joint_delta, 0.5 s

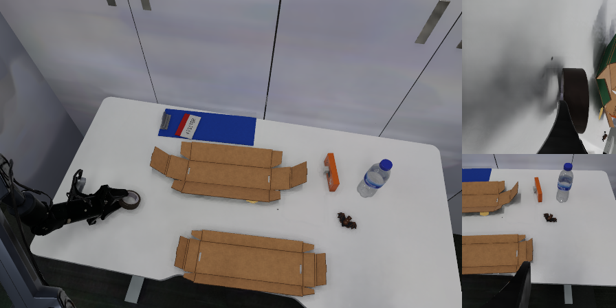R joints 1 -2 -27 2 69 -2, 97 -299 374, 78 5 -62, 7 -100 1, 100. L joints 40 143 -51 81 -54 -90, 342 377 52, 60 -52 -61, 46 -40 79, 45. Camera 17 -16 958, 51 10 -85, 19 -98 0

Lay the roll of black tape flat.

L529478515534499490501
